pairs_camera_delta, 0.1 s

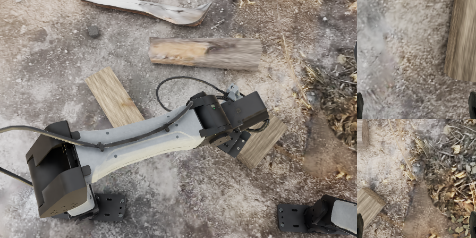R 427 -86 517, 1 -15 99, 100 3 0, 98. L 102 26 670, 18 5 98, 81 56 -18, 98. Camera 768, 0 -34 -94

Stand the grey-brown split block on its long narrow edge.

L: position x=+42 y=+8 z=+7 rotation rx=+0.1 ry=+1.6 rz=+1.4
